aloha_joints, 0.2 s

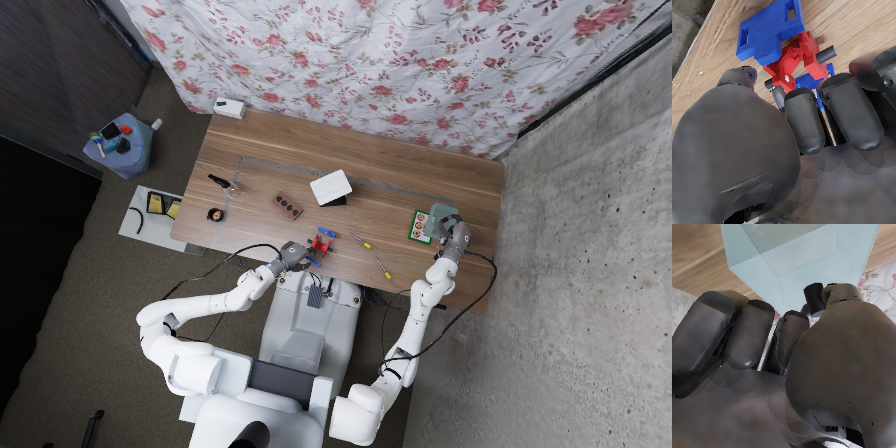R joints -50 -28 8 -105 -38 -38 27, 654 -442 191, 54 35 -77, -57 82 -3, 16, tips -25 -157 232, -23 -181 231, 0 -139 141, 17 -145 132, 34 -150 121. L joints 55 61 43 -150 39 43 -28, 372 41 116, -4 -30 -95, 100 -6 -3, 25, tips -40 151 233, -40 186 233, -8 139 139, 10 147 132, 30 150 125. Camera 310 -83 1305, 19 5 -98, 25 -97 0
[0.955, 1.070, 0.750, -2.621, 0.688, 0.748, -0.497, 0.26, -0.040, 0.151, 0.233, -0.040, 0.186, 0.233, -0.008, 0.139, 0.139, 0.010, 0.147, 0.132, 0.030, 0.150, 0.125, -0.872, -0.484, 0.135, -1.841, -0.661, -0.657, 0.469, 0.17, -0.025, -0.157, 0.232, -0.023, -0.181, 0.231, 0.000, -0.139, 0.141, 0.017, -0.145, 0.132, 0.034, -0.150, 0.121]

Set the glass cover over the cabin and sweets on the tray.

[0.955, 1.070, 0.750, -2.621, 0.688, 0.748, -0.497, 0.25, -0.040, 0.151, 0.233, -0.040, 0.186, 0.233, -0.008, 0.139, 0.139, 0.010, 0.147, 0.132, 0.030, 0.150, 0.125, -0.883, -0.460, 0.123, -1.854, -0.677, -0.659, 0.463, 0.00, -0.025, -0.157, 0.232, -0.023, -0.181, 0.231, 0.000, -0.139, 0.141, 0.017, -0.145, 0.132, 0.034, -0.150, 0.121]
